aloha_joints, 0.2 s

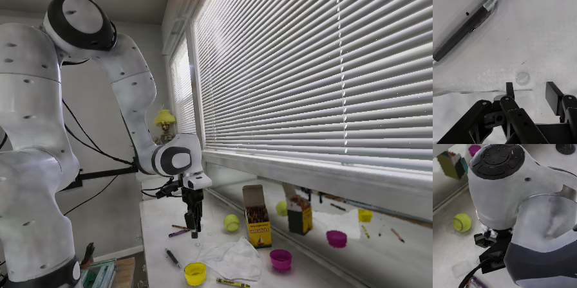R joints -4 4 32 -155 -7 159 60, 354 206 50, 0 0 -100, 42 91 0, 42. Camera 266 -526 389, 25 97 -5, 96 -26 -9
[-0.066, 0.078, 0.562, -2.702, -0.116, 2.770, 1.047, 0.48]

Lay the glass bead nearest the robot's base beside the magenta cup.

[-0.062, 0.141, 0.535, -2.699, -0.218, 2.815, 1.121, 0.47]
